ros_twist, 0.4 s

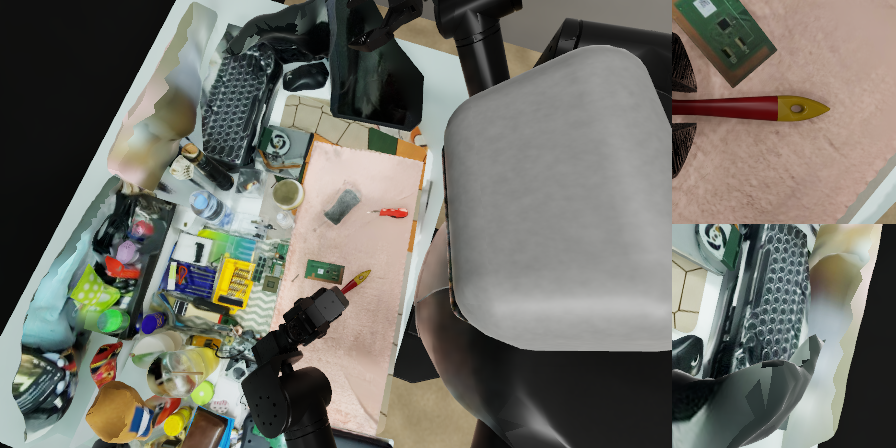R 376 -454 228, 76 29 -58, 37 -93 1, 92. L 210 96 12, -27 -42 -86, -83 55 -1, 20. Camera 208 84 866, 7 -19 -98, -94 -33 0

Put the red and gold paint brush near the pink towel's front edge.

right_twist: {linear: {x: 0.000, y: 0.000, z: 0.000}, angular: {x: 0.00, y: 0.00, z: 0.00}}
right_gripper: {position: 0.092}
left_twist: {linear: {x: -0.005, y: -0.018, z: 0.081}, angular: {x: -0.01, y: 0.00, z: -0.02}}
left_gripper: {position: 0.008}
